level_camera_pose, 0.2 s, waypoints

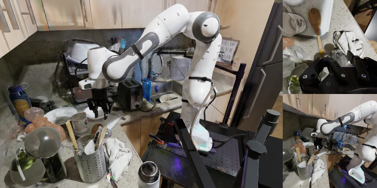R -210 456 628, -5 100 -7, 97 3 -25, 48. Camera 818, 0 46 89, 100 0 0
R448614407495600493597503475048

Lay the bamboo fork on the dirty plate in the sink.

R429629405498600498598501482049
